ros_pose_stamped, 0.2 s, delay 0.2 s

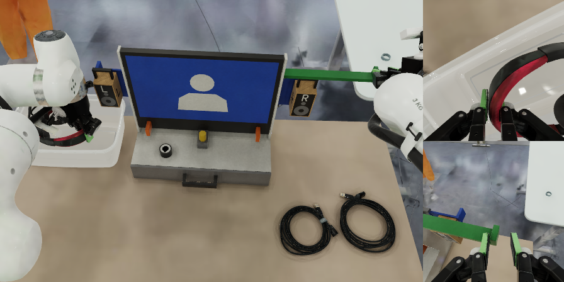R 706 -451 349, 80 17 -58, 21 -98 0, 30. L 678 337 96, -11 0 -99, 42 91 -5, 12. Camera 24 -54 1009, 58 2 -82, 3 -100 0
right_pose: {position: {x: 0.7060, y: -0.4514, z: 0.3486}, orientation: {x: -0.883, y: -0.093, z: -0.458, w: 0.046}}
right_gripper: {position: 0.0304}
left_pose: {position: {x: 0.6777, y: 0.3368, z: 0.0962}, orientation: {x: -0.217, y: -0.975, z: 0.011, w: 0.055}}
left_gripper: {position: 0.0121}

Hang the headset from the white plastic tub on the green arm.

right_pose: {position: {x: 0.6687, y: -0.4563, z: 0.3664}, orientation: {x: -0.883, y: -0.094, z: -0.457, w: 0.048}}
right_gripper: {position: 0.0298}
left_pose: {position: {x: 0.6770, y: 0.3457, z: 0.1537}, orientation: {x: -0.218, y: -0.974, z: 0.010, w: 0.057}}
left_gripper: {position: 0.0000}
